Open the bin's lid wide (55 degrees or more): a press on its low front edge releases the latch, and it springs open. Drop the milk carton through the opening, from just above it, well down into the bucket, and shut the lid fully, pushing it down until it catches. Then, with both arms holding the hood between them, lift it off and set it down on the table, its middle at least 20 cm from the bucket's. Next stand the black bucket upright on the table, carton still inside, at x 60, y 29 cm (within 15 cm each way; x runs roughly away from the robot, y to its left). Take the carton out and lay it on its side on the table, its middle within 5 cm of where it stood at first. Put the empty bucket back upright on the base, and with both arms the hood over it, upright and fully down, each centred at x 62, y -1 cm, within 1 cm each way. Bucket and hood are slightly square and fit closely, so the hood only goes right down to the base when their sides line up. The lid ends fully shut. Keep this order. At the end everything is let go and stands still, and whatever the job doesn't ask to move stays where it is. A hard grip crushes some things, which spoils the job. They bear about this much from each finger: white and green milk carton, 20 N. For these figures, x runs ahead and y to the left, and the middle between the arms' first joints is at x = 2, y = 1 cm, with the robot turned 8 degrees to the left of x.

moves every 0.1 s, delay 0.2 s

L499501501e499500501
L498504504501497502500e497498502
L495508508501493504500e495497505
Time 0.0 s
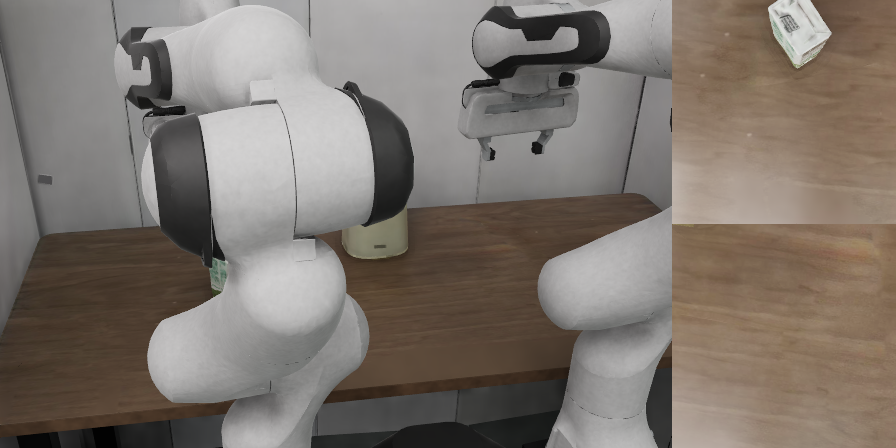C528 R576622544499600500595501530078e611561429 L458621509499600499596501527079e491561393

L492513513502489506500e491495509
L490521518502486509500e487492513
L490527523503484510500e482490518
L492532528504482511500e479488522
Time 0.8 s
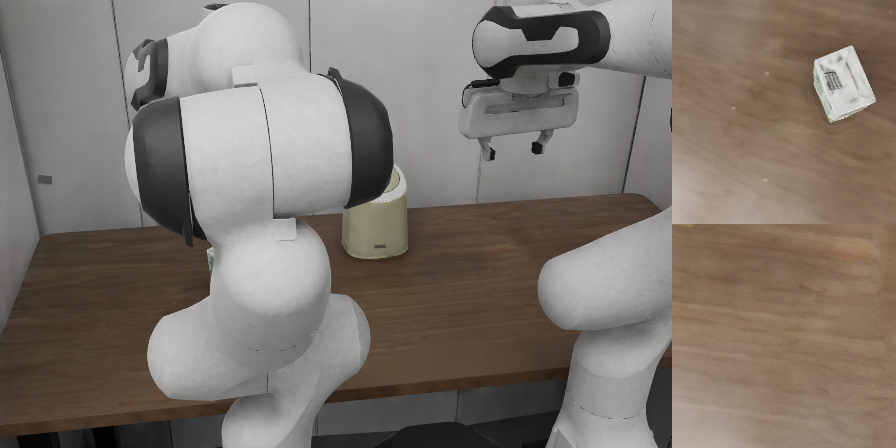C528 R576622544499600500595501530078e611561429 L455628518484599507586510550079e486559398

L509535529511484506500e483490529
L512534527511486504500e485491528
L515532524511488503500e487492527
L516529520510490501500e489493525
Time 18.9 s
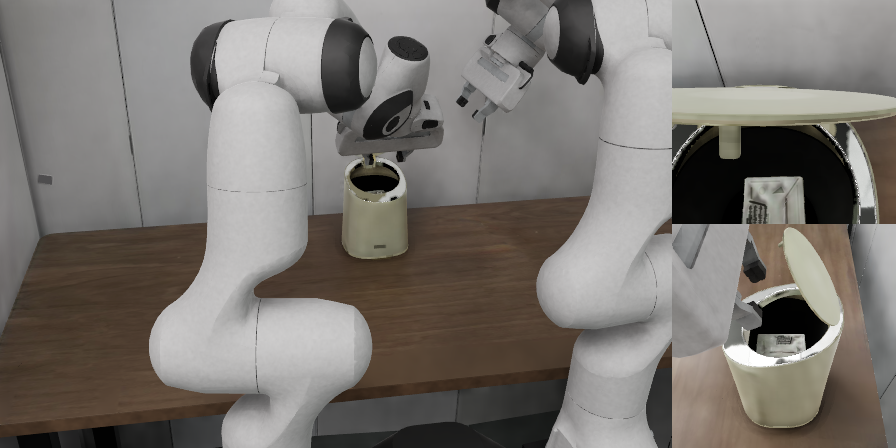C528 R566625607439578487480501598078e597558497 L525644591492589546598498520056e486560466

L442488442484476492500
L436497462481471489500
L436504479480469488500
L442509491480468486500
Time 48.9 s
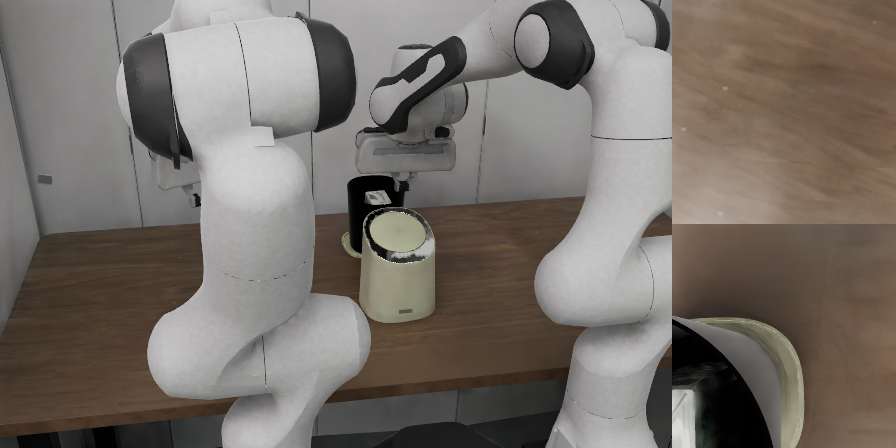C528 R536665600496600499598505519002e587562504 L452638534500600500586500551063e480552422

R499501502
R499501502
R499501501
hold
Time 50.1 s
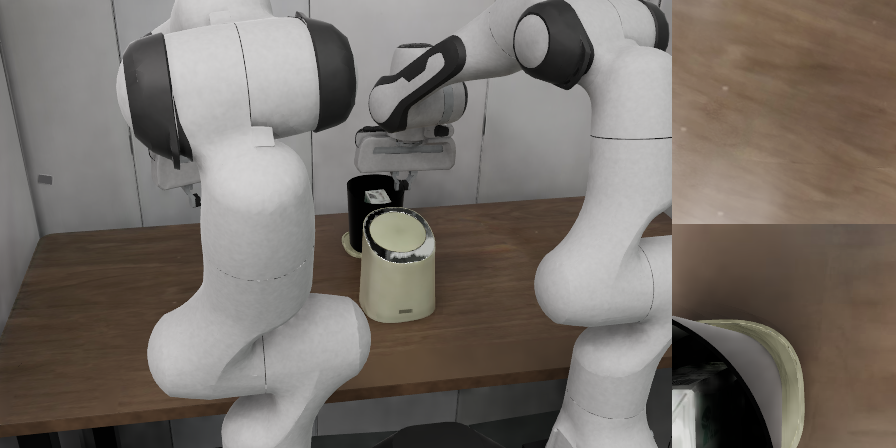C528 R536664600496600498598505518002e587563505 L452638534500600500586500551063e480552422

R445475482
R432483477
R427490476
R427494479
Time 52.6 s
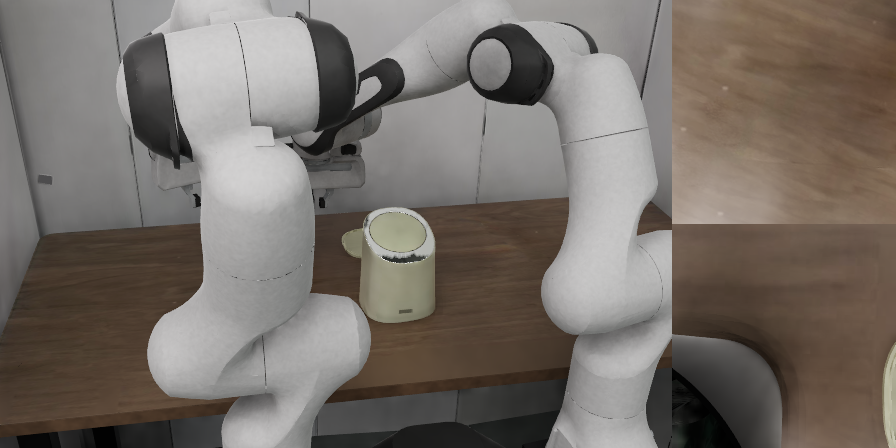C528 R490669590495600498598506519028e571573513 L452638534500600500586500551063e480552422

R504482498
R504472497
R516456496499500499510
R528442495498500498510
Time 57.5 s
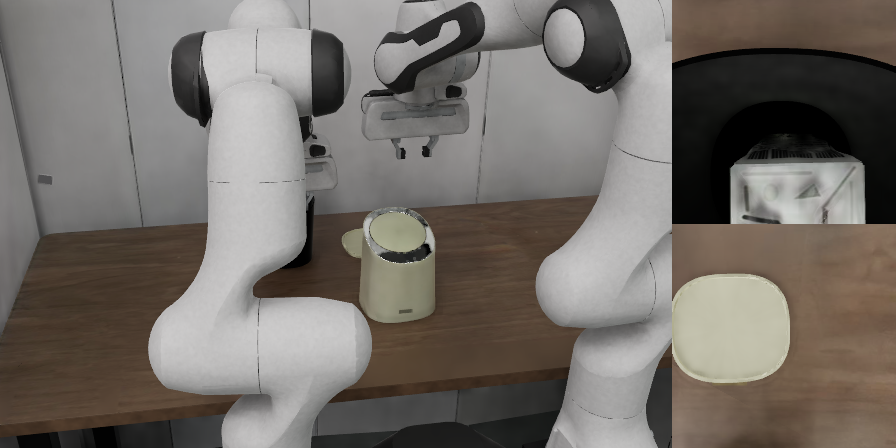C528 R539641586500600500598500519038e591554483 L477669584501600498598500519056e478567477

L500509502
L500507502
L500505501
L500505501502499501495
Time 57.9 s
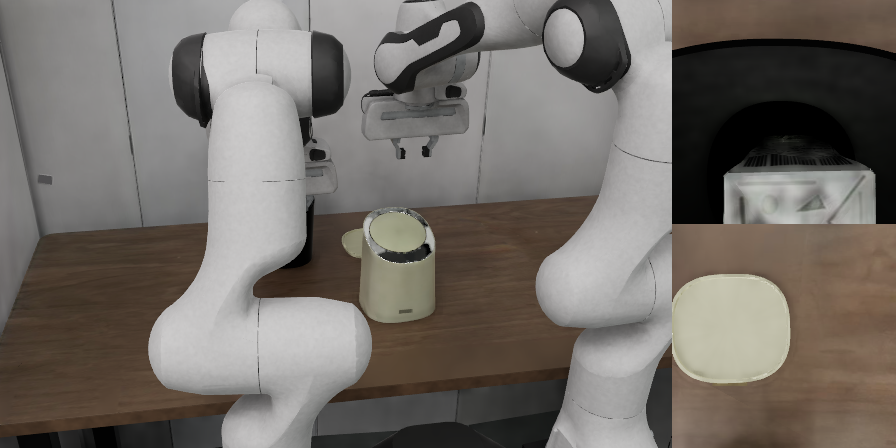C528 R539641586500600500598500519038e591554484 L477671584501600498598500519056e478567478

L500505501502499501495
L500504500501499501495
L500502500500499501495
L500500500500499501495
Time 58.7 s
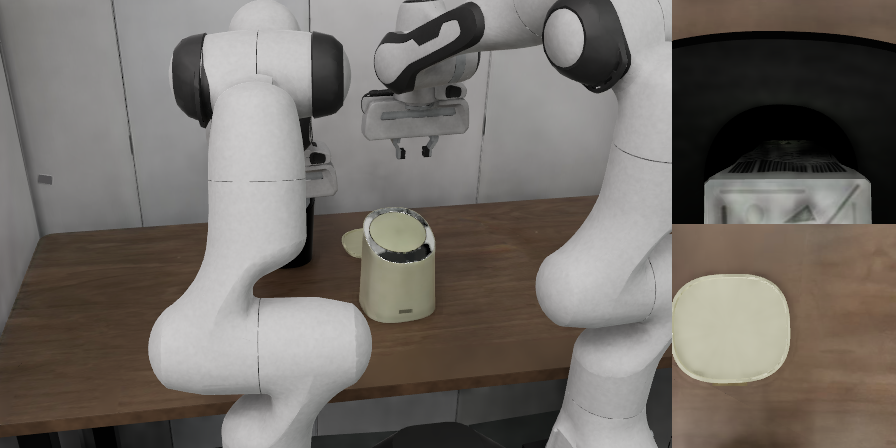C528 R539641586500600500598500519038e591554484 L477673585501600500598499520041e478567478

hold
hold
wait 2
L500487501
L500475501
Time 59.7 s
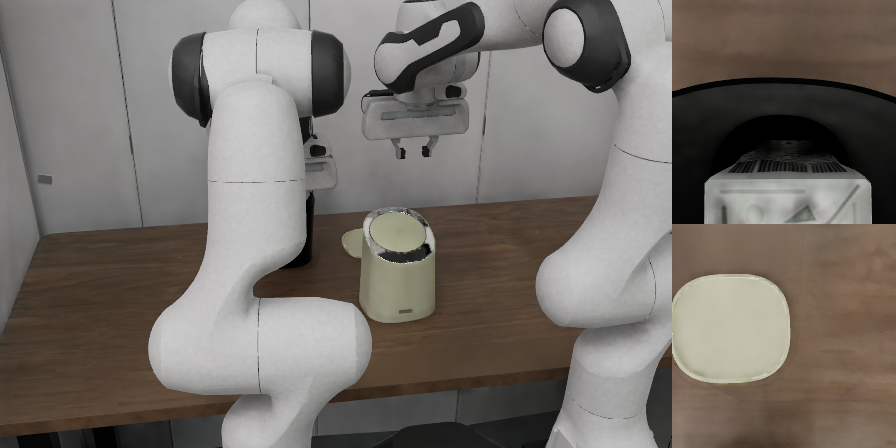C528 R539641586500600500598500519038e591554484 L477667586500600501598500520040e478566477

L497414489497498498500
L493419486495497497500
L480447475488491491500
L468473465483485486500
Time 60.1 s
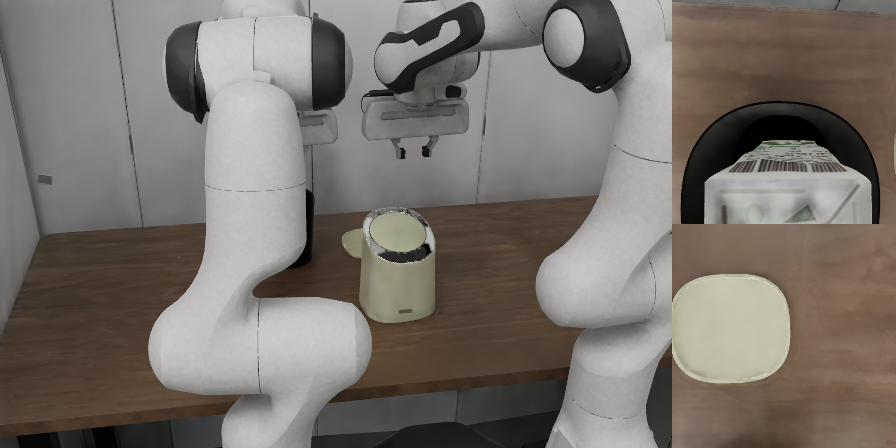C528 R539641586500600500598500518038e591554484 L477642586500600500598500521040e479562469

L459499457478480480500
L456513455477478477500
L458517455477478476500
L462517458477478476500
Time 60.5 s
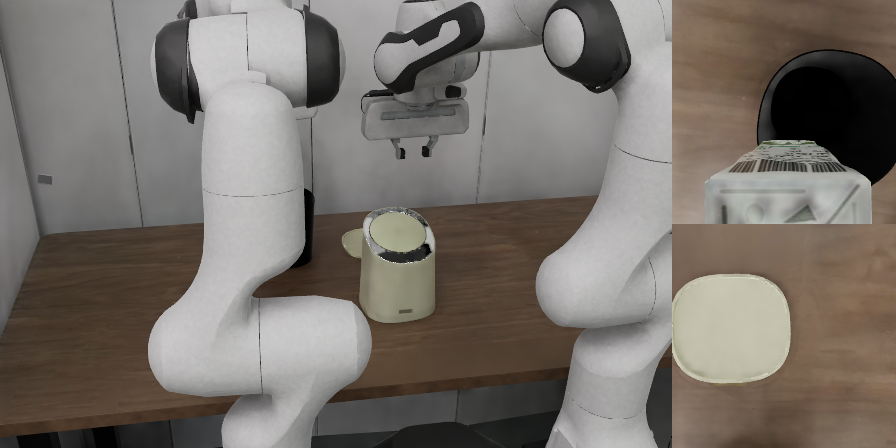C528 R539641586500600500598500518038e591554484 L467632575509598485593497535040e476560466

L465516460477477476500
L467515462478477476500
R491500498 L471520465478477476500
R482500497 L474526468479477476500
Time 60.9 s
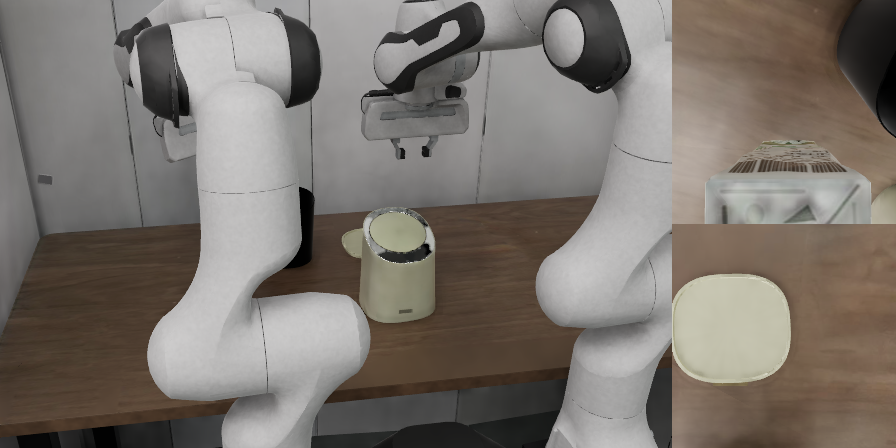C528 R539641586500600500598500518038e591554484 L452638560532588466581492558040e469562468

R463501494500499501500 L485540475479478476500
R447502493 L494553481480478476500
R436503492499499502500 L507564489482480478500
R430505493 L516571494484481479500
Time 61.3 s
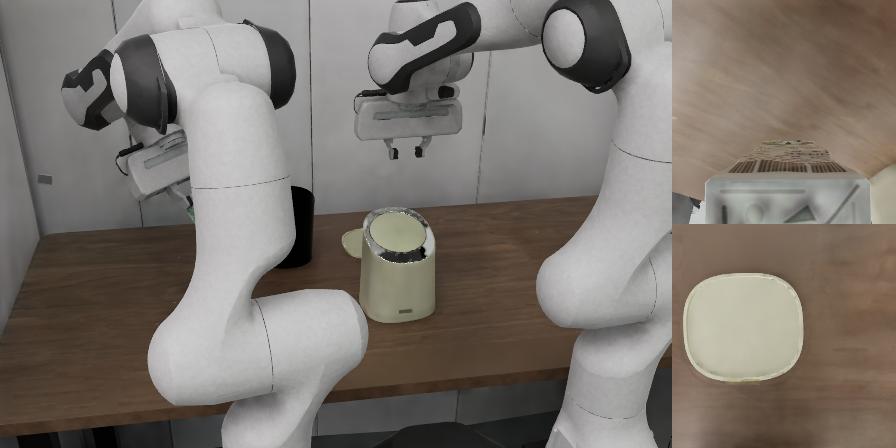C528 R534640585500600500598500518038e590554484 L442648549556571458564495577040e462566473

R430505495499500502500 L518565498487485482500
R431505497499500502500 L516557501491487485500
R435505498 L506543507496491490500
R438505499499499501500 L498532512500493493500
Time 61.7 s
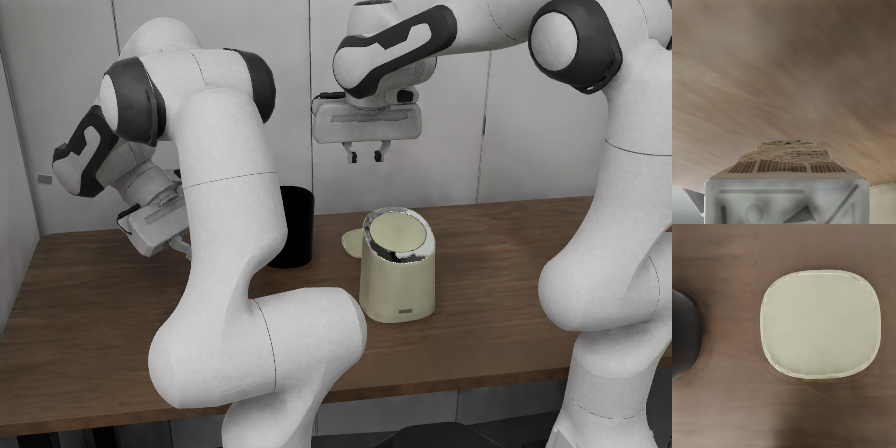C528 R513640580497600500598503518038e585556488 L444670544572553456551502586040e455576483

R451504502 L491522515502494495500
R463503504 L488520518504495496500
R480502507 L490519517504496496500
R491501508 L492519517504496495500
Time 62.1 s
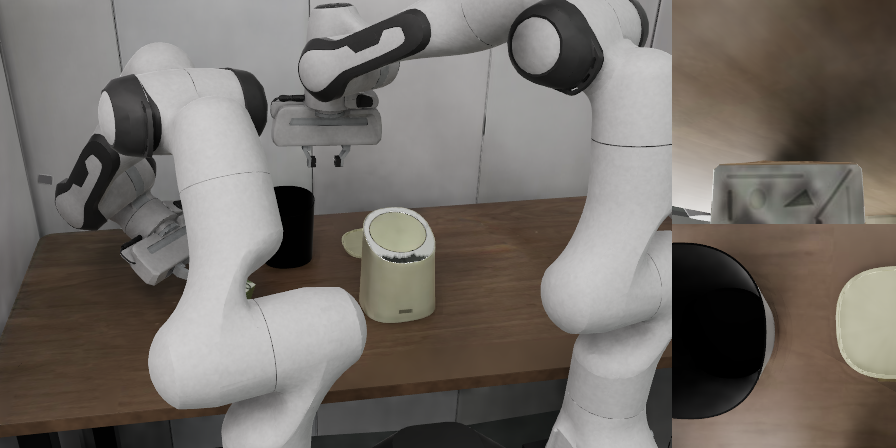C528 R497641577494600498598506518038e580559494 L444680544576548456547505588041e452582488

R498501508 L496514515504497495500
R500500507 L499508513505497495500
R500500505 L501503512505497495500
R500501503 L502500511505497495500
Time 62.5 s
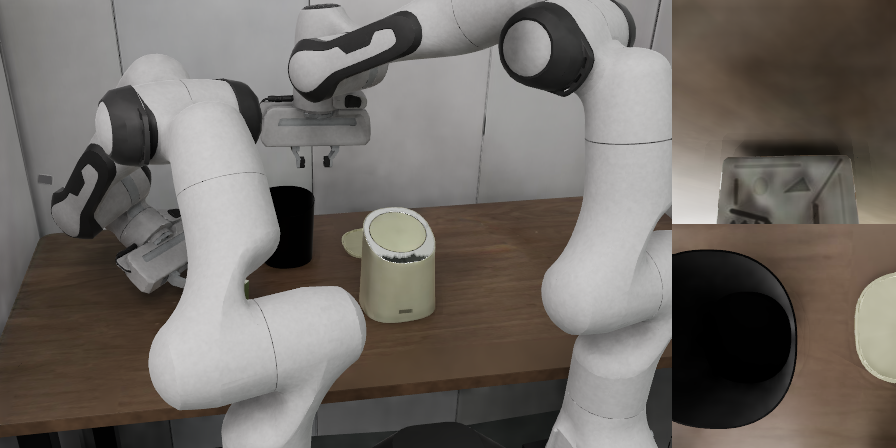C528 R492642578495600498598506519038e578561497 L441686545576548457546506588041e450587490

L503499511505497495524
L503500510505497495524
L502500509505498495516
L500500505504499496500
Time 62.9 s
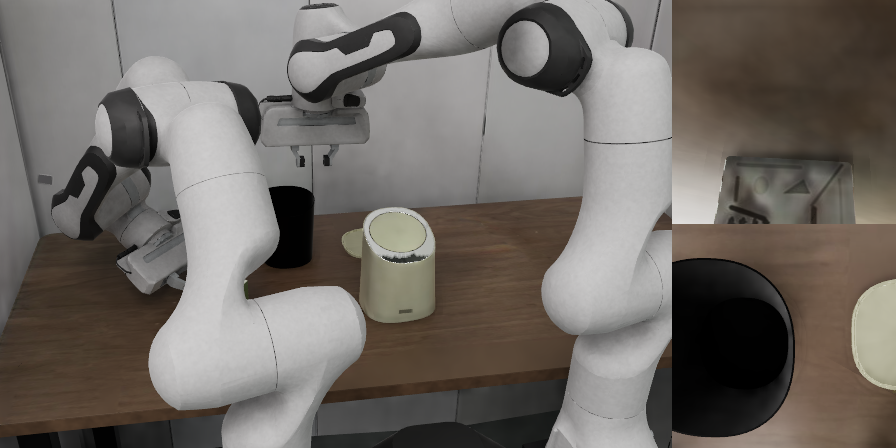C528 R492642579496600499598505519038e577562498 L441687547577548458545505589057e450588491

L499500502503500498500
hold
hold
L501498500
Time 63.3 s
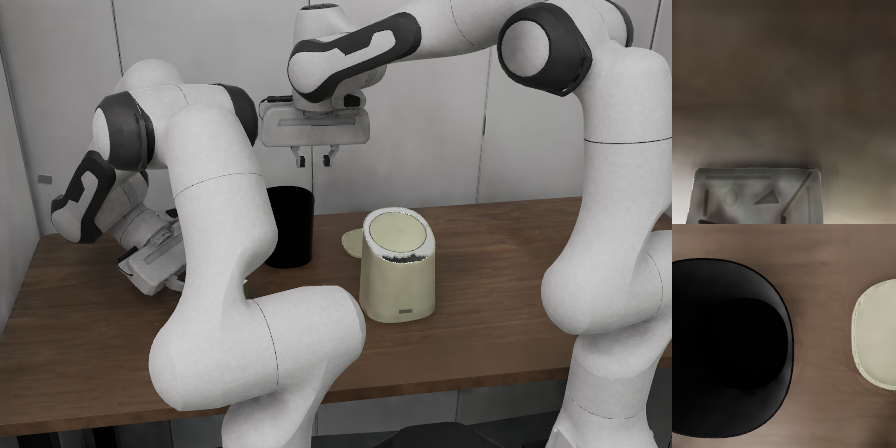C528 R492642579496600499598505519038e577562498 L441687548579547461544501590065e449589491

L501498499
L501498499
L501498499
L501498499
L501498499
L501498499
L501498499
L501498499
L501498499
L501498499
L501498499
L501499499
hold
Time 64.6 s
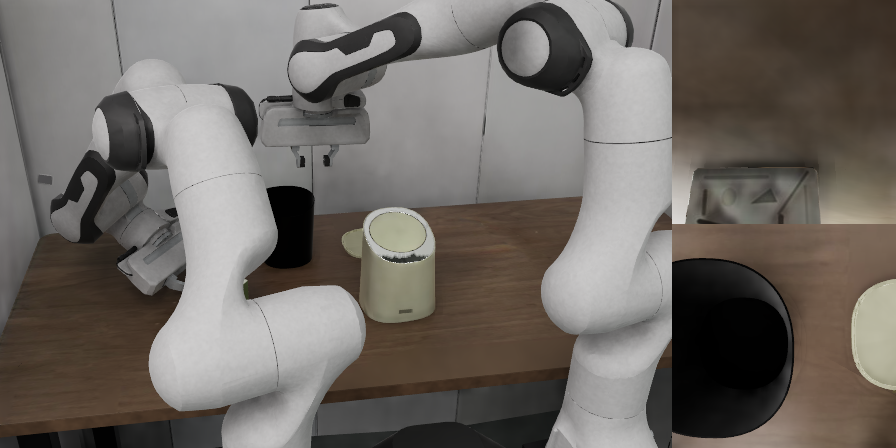C528 R492642579496600498598505519038e577562498 L441687549579547461544500590065e449589491

hold
L500500498
L500500498
L500501498
R499507507500501501500 L493492501
R499514514 L487484504
R498523521500502501500 L482471507499498501513
R496531527 L478461509500496503513
R495535530 L476454510500495504509
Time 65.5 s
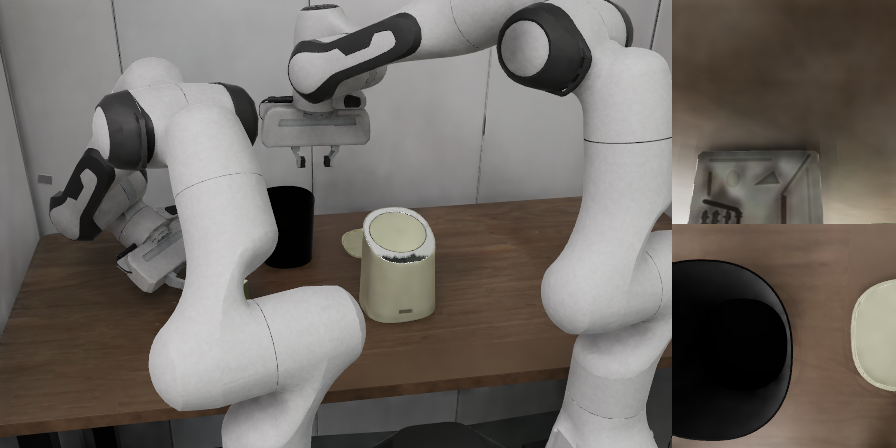C528 R492643580495600498598505519038e577562499 L440684549579547461545500589067e449588491

R494527525 L481465508500495504500
R493523519501501500500 L487463504499493505500
R494519514 L492463501499491506500
R494518511 L495458499499489507500
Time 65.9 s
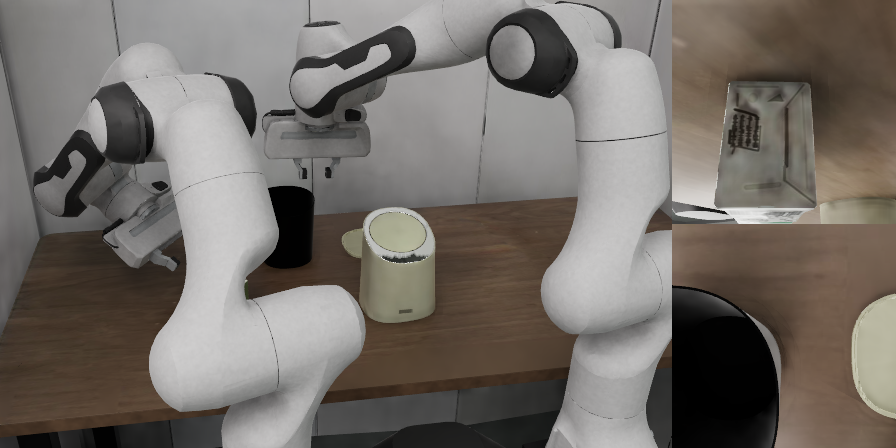C528 R492651585495600498598505517038e576565504 L436674551579549463542500591078e449585488

R495514508 L498463498500490506500
R496515507 L499463497500489505500
R496516506 L500468497501489505500
R496516506 L500473498500490505500
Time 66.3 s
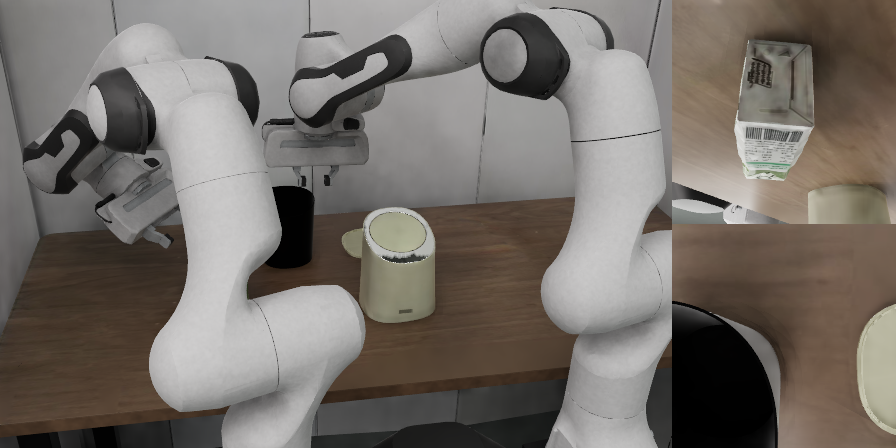C528 R492656587495600498598505518038e574568507 L433661551578554469536503593078e451578482

R497516505 L500479499501490505500
R497514504 L501483501500491504500
R498512503 L501487502500492504500
R498511503 L501490502500493503500
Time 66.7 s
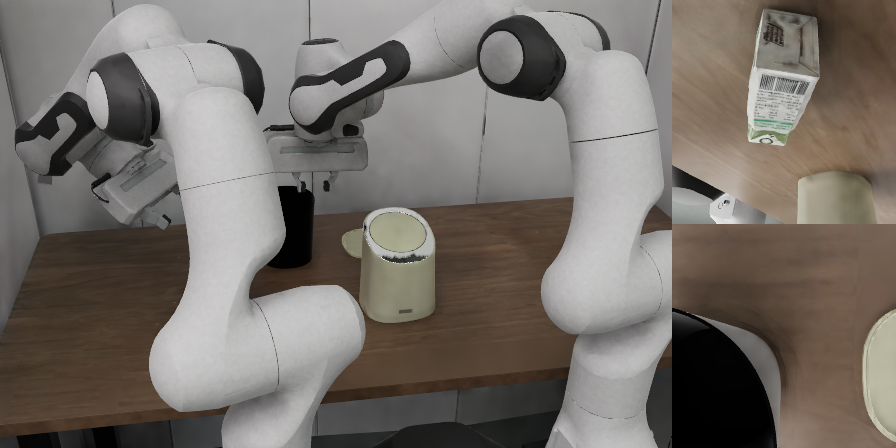C528 R491660588495600498598505518038e574569508 L433652550577558474529504596078e453572477

R498512502 L501492503501494503500
R498513502 L501493503501494502500
R498514502 L501493503500494502500
R499515501 L501493503500494503500
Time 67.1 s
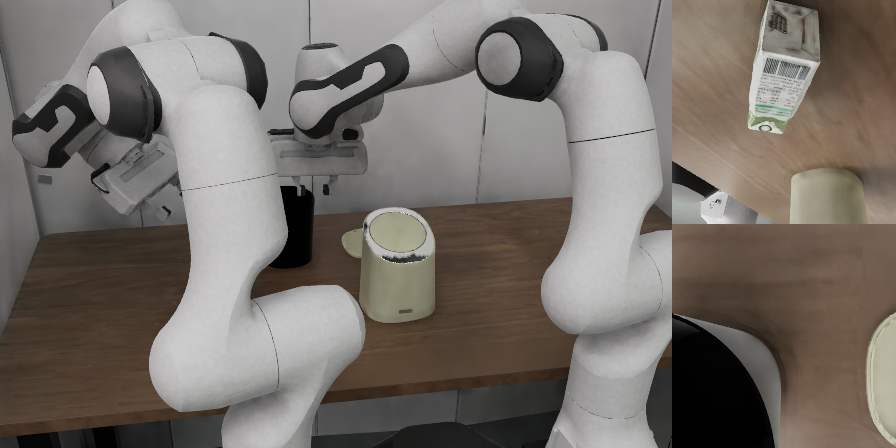C528 R491662588495600498598505518038e573570509 L433648549577560477526504597078e455569474

R499512501 L500495503500495502500
R499509501 L501497503501496502500
R499506501 L501500503500496501500
R499505501501501500495 L501502504500496501500
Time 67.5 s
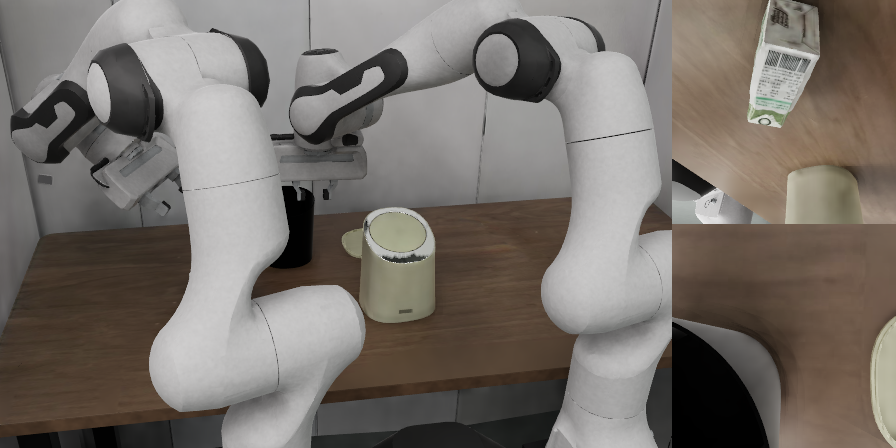C528 R491664588495600498598505518038e573570510 L433645549576561478524505597078e455568472

R499504501501501500495 L500502504500496501500
R499504501501501500495 L500502505500496501500
R499504500501501500495 L500501503
R499504499501501500495 L501501502
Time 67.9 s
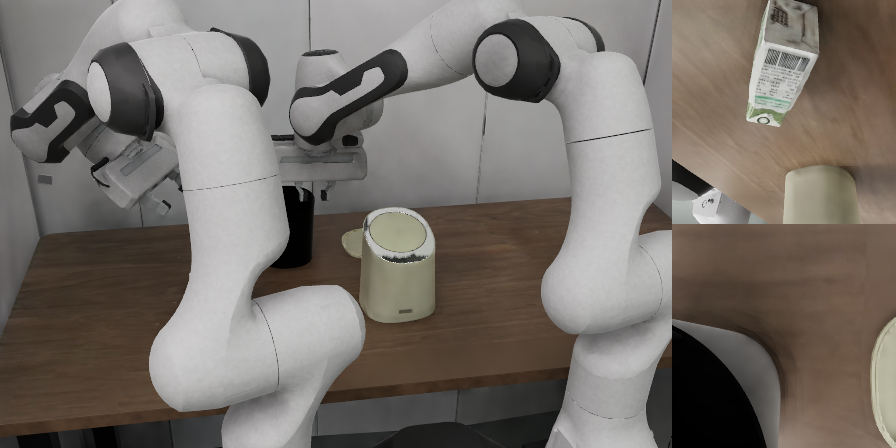C528 R491665589495600498598505517030e573571510 L433645549576561480522505597078e456567472

R499503499
hold
hold
hold
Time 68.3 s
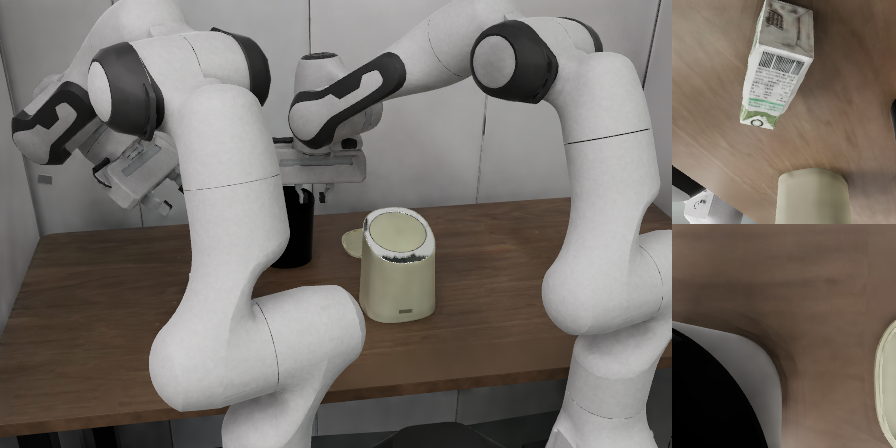C528 R491666589495600499598505517025e572571510 L433646550576562481520505598078e456567472

hold
R500499500500500500495
R500499500500500500495
R500499500500500500495
R500499500500500500495
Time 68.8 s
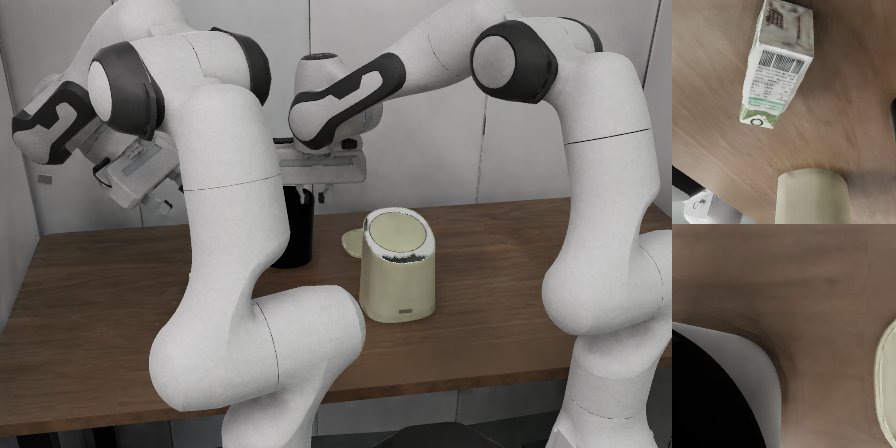C528 R491666589495600499599505516019e572571510 L433646550576562481520505598078e456567471

R500499500500500500495
R500499500500500500495
R500499500500500500495
R500499500500500500496
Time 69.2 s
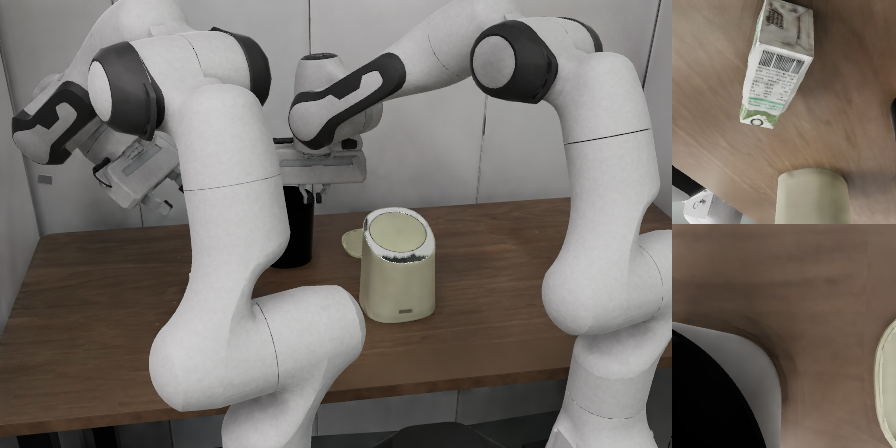C528 R491666589495600499599505516007e572571510 L433646550576562481520505598078e456567471

hold
hold
hold
R500499500500500500508
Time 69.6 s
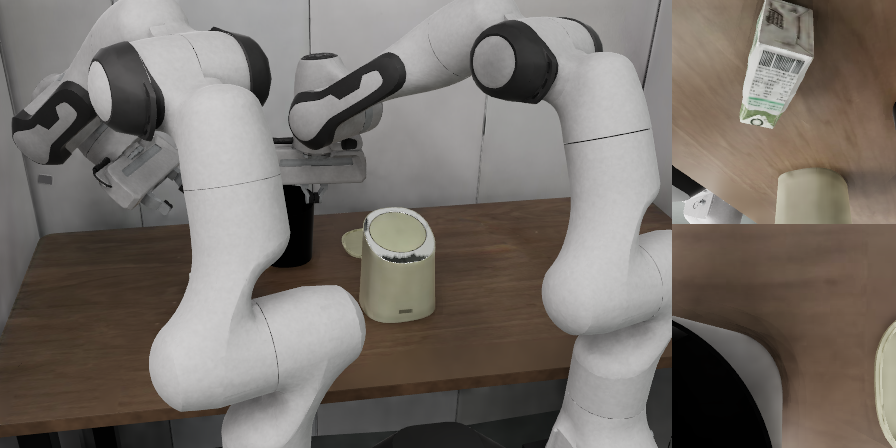C528 R491666589495600499599505516002e572571510 L433646550576562481520505598078e456567471

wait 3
R500488500500500500504 L511501497500498502500
R500477500 L523503495501496504500
R508466502 L547505489501491507500
R516458503 L568505482501487510500
R538465508 L583504474501485512500
R558476513498498500500 L591503468501483513500
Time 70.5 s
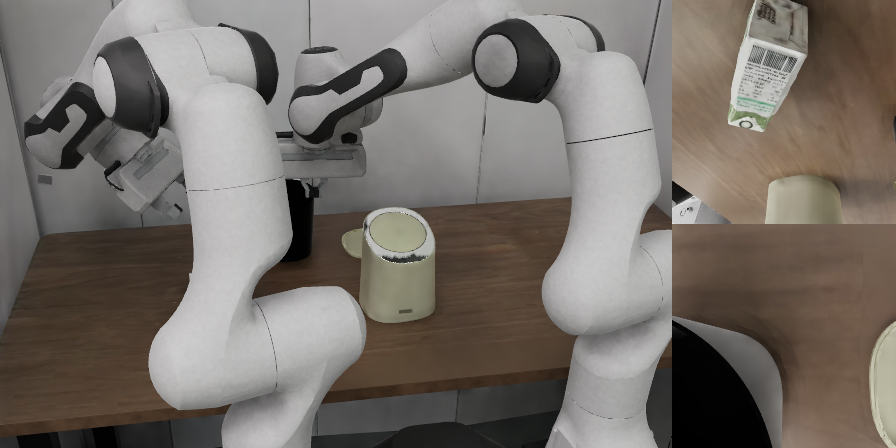C528 R491662589495600500599505516002e573570509 L439648550575565485515505599078e460564468

R573488516497497501500 L592502465502483513500
R581497515497497501500 L590503464502482513500
R582499512496498502500 L587505465502482513500
R579498510497498503500 L585506467502483514500
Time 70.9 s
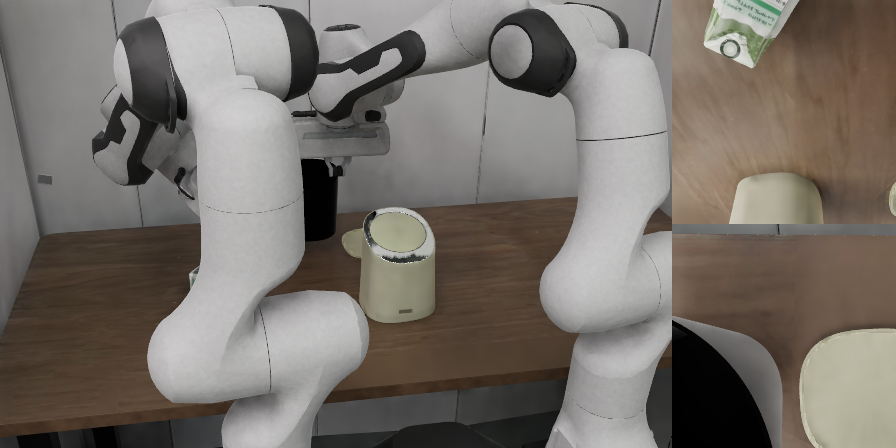C528 R506654596497600502599503517002e578565506 L464651545567574497498506600078e471555450

R566501506498498504500 L577511472502485512500
R554505503499498504500 L570515477502487511500
R532513498499498504500 L554522486502491508500
R516519495499498504500 L541527494501495505500
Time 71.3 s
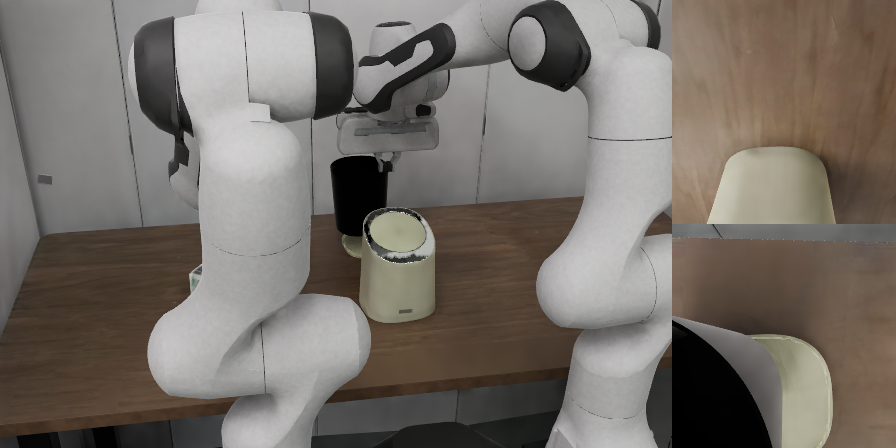C528 R530655602499600500598501518002e585563504 L490654538557582509480503598078e480552432

R504522493499498504500 L531532501501498503500
R499522494499498505500 L526535507
R498516496499499505500 L523535510
R497511498499499504500 L521534512
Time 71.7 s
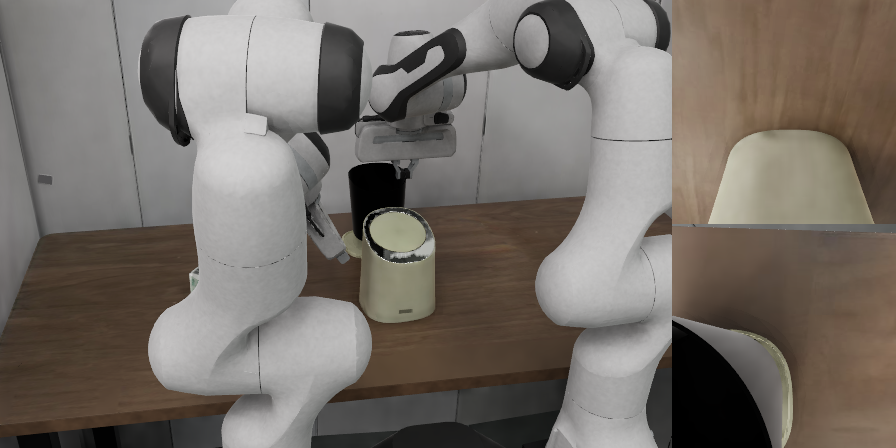C528 R536659601499600500598501518002e587562503 L503661534552584514473500596078e483552429

R497506499498499504500 L515525511500503501500
R497503500498499504500 L510515511501504500500
R497503500499499504500 L507506511502504500500
R497503500499499504500 L506501511503504499500
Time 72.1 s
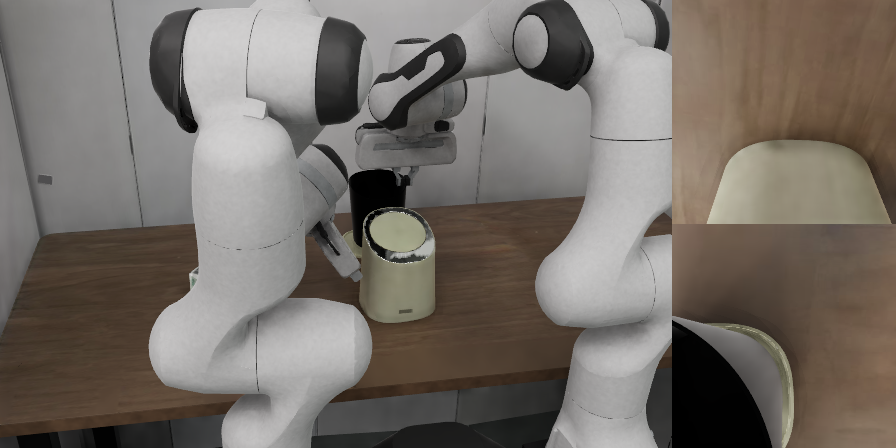C528 R537662601499600500598501518002e587562503 L508669534550585514471502596078e483552436

R497503501499499504500 L505500511503504500500
R499503501 L505500510502504500500
R500502501 L505501509502503500500
L504503506
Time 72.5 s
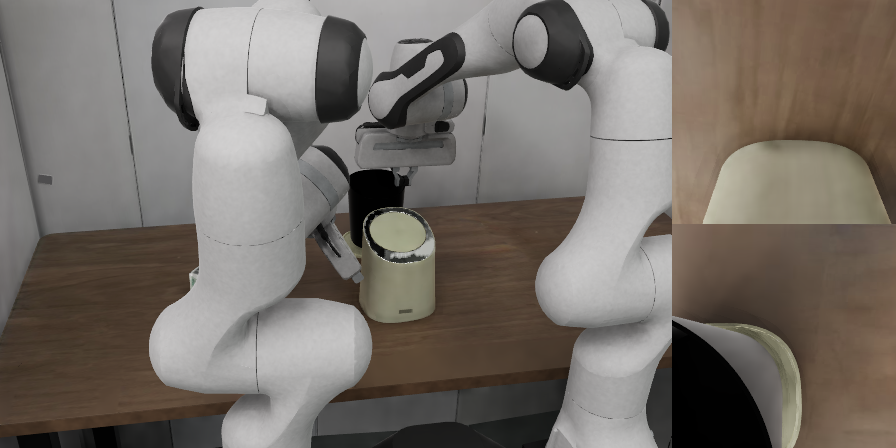C528 R536662601496600499598504519002e587562504 L508670535551585514472501596078e483552438

L502503504
L500503501
hold
L498499499
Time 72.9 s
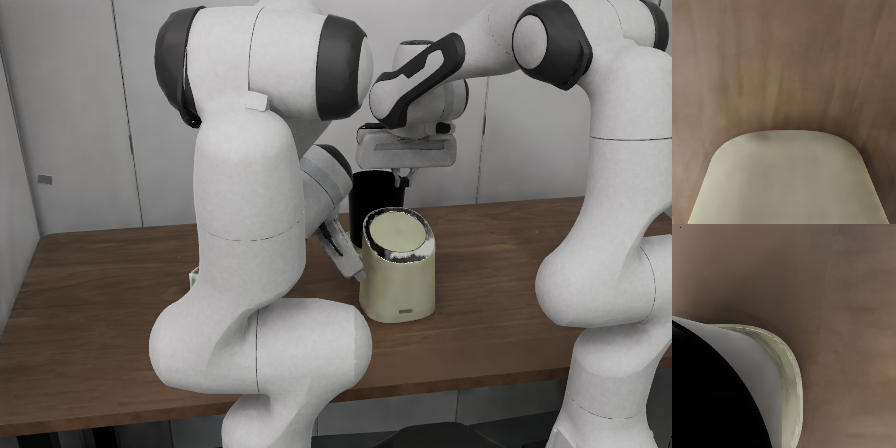C528 R536663601495600499598506519002e587562504 L510670537551585514474500597078e483552440

L498498499
L498498499
L499498499
L499498499
L499498499
L499498499
L499498499
R499502500 L499498498
R499505501 L499498498
R499508502 L499498498
R498510503 L500498498
R499510503 L500499498
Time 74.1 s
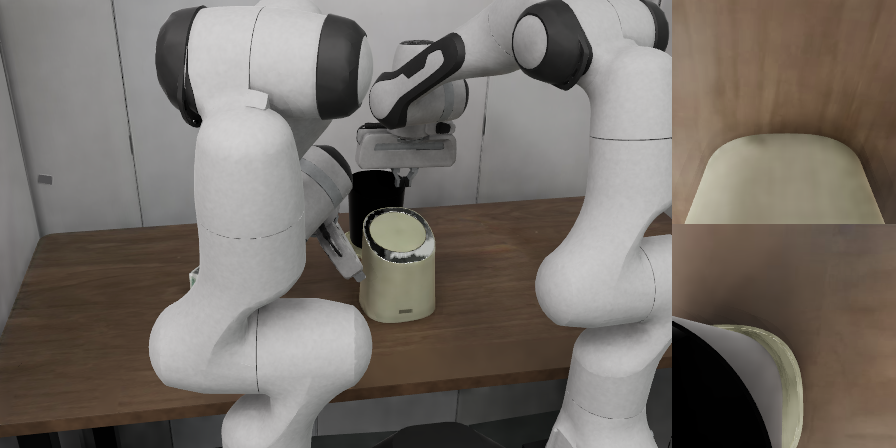C528 R536663601495600499598506519002e587562504 L509671537551585514474500596078e483552441

R499508503 L500499498
R499506502500500499529 L500500497
R499505502500500499529 L500501497
R499505502500500499522 L500501497
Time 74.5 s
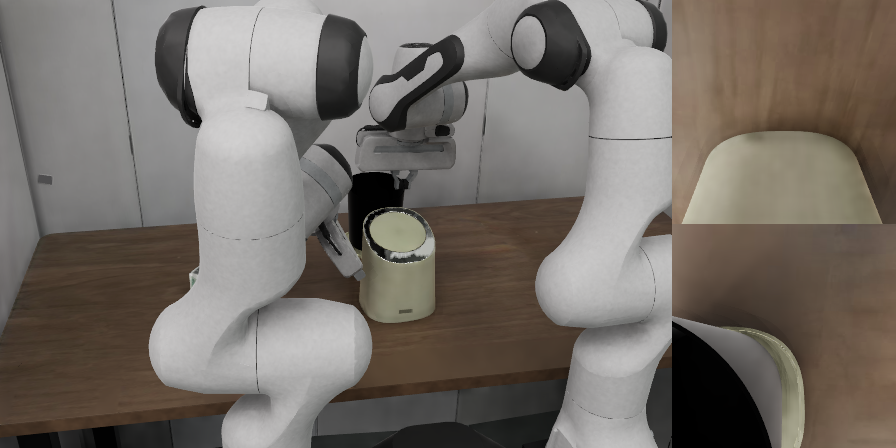C528 R536664601494600499598506519005e587563505 L509670537551585515474499596078e483552440

R499505502 L500500498
R500504502
R500503502
R500501502
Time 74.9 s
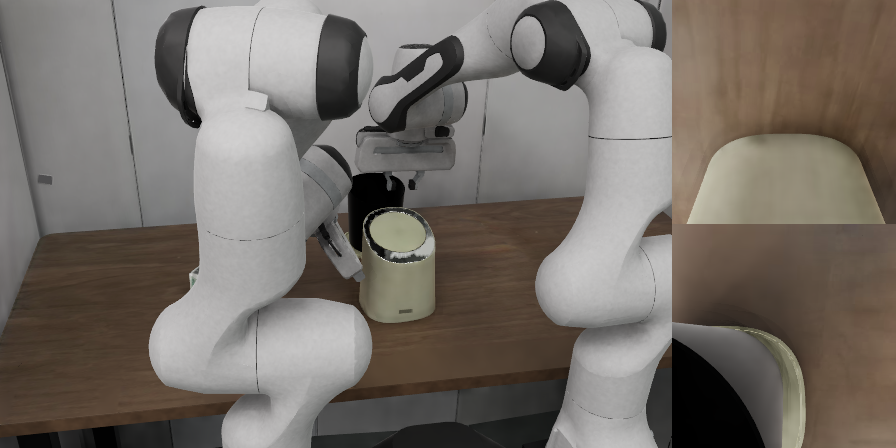C528 R536665601494600499598506519032e587563505 L509670537551585514474500596078e483552440

R501499502
R501498502
R501487503
R501476502
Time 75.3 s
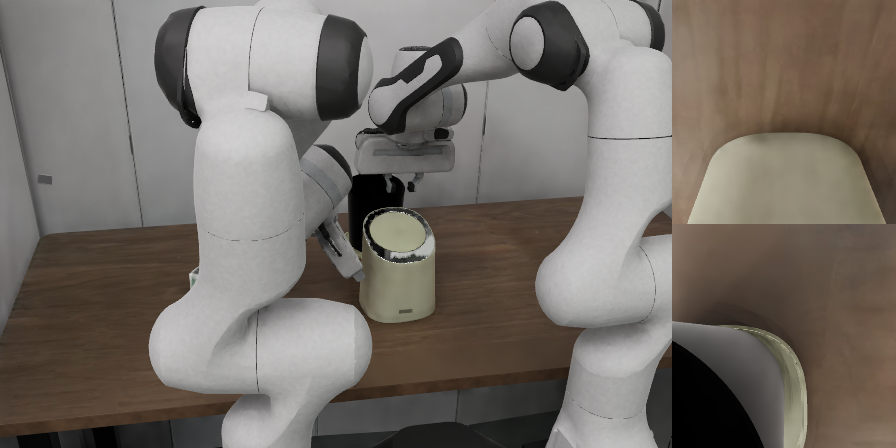C528 R535666601494600499598506519030e586563506 L509670537551585514474499596078e483552440

R508459495502493500540
R516445485503487501540
R528451471506476503534
R539461460508469505513
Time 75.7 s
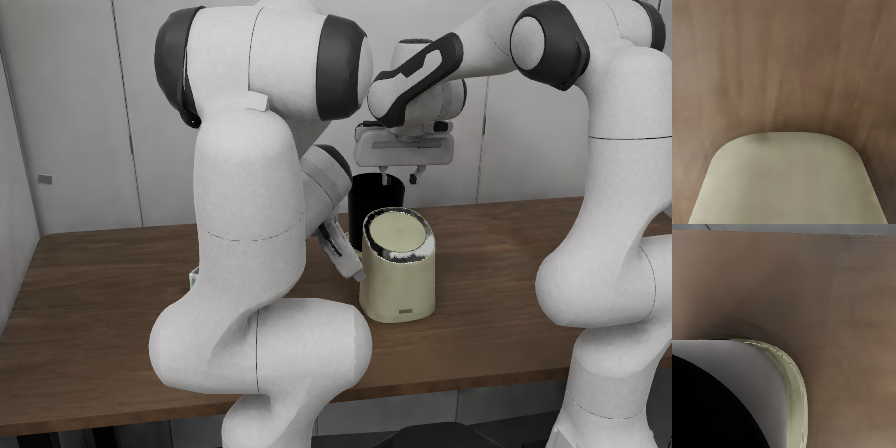C528 R535661603494600501597506522055e587562504 L509670537551585514474500597078e483552440

R547477450509464506505
R551489445511463507500
R549495443512462507500
R547496443512462508500
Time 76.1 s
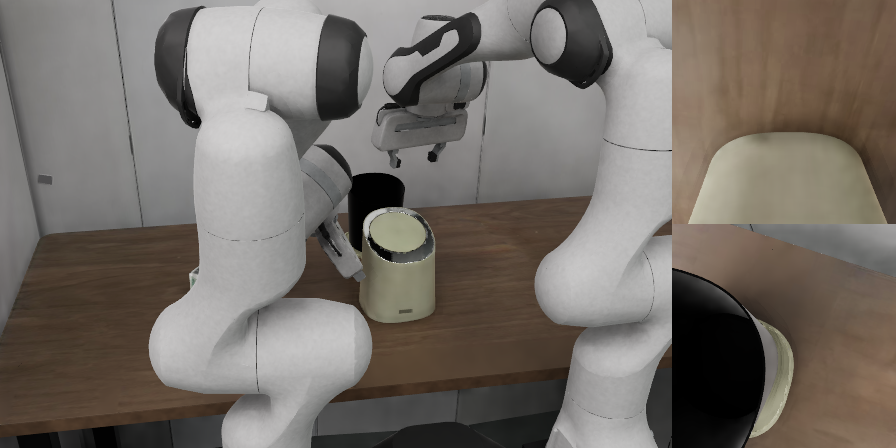C528 R541650599489599505588507548077e590557494 L509670537551585514474500597078e483552440

R540497442512462508500
R534498442511462510500
R524502440510462511500
R515505438508462512500
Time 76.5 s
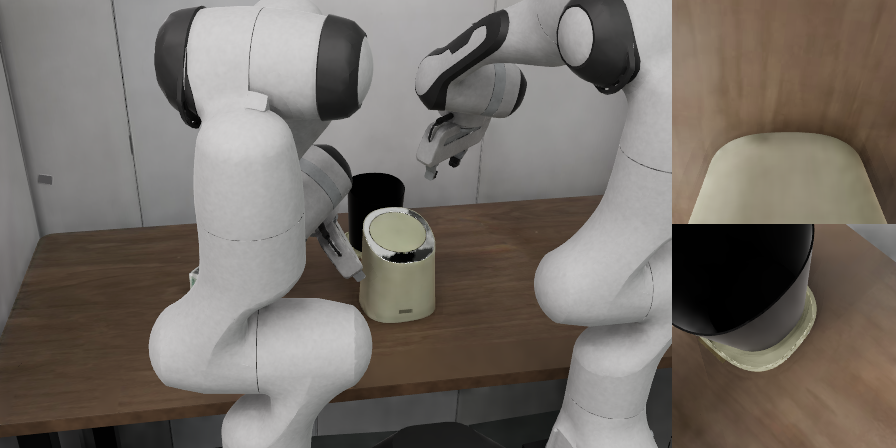C528 R554649586477597509557506582077e595553476 L509670537551585514474500596078e483552440

R505510435506462513500
R497513432504461515500
R491515432502461516500
R488517432501462516500
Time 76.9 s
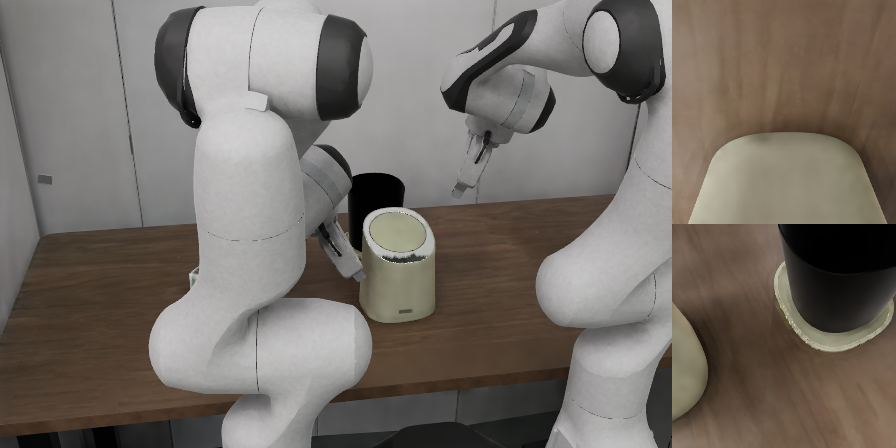C528 R559651572464593505520503598077e599552465 L509670537551585514474500596078e483552440

R485521442501470514500
R483524451501477511500
R481528464501486508500
R479531473500492506500
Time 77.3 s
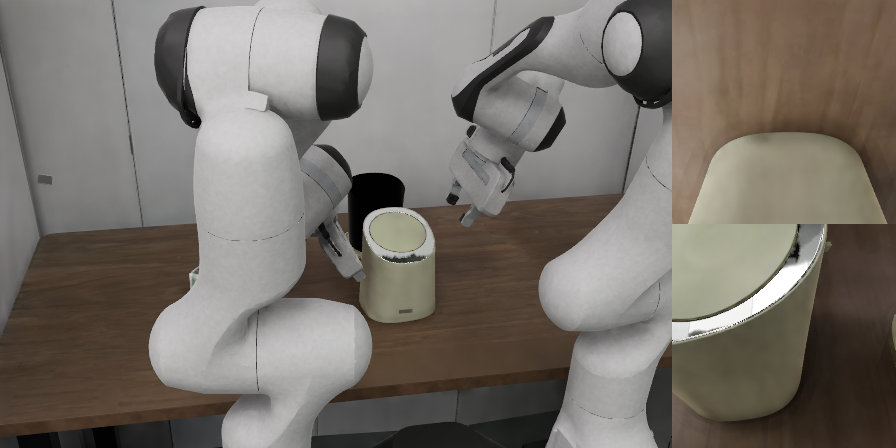C528 R557656558454588491486502599077e603552461 L509670537551585514474500596078e483552440

R482531482500497504500
R484532488
R490524492
R494516494
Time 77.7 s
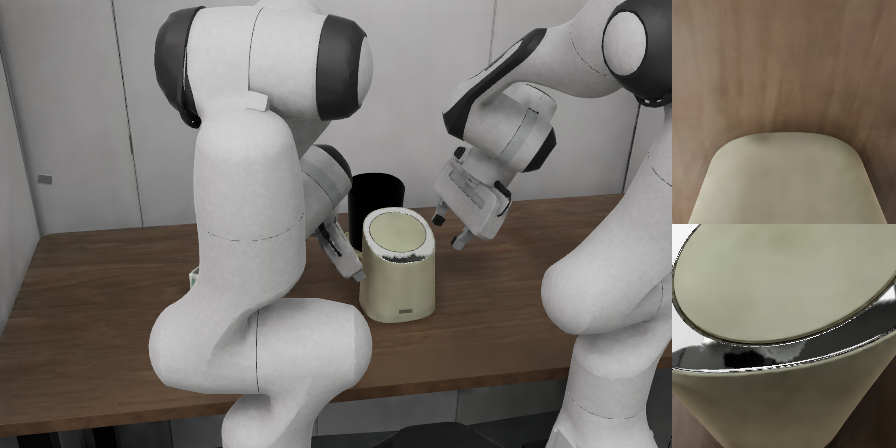C528 R550664549450585486474500597077e603552463 L509670537551585514474500596078e483552440

R497509495
R498504496
R498502497
R499502496
